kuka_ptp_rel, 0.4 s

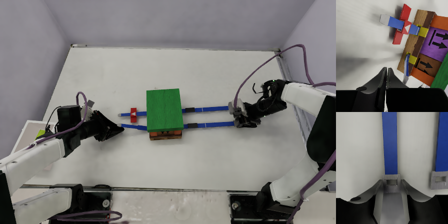R joints -8 109 66 -54 -33 -106, 311 -284 22, -2 57 -82, 100 9 3, 28. L joints 1 75 23 -1 32 -45, 266 204 52, 55 -51 -66, 35 -58 74, 0. Camera 9 3 706, 45 1 -89, 2 -100 -1

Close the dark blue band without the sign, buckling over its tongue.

R: PTP_REL {A1 0.00, A2 0.00, A3 0.06, A4 0.00, A5 0.09, A6 0.00}
R: GRIP(22.0)
L: PTP_REL {A1 -11.18, A2 -11.16, A3 -1.40, A4 -1.01, A5 -14.76, A6 -13.52}
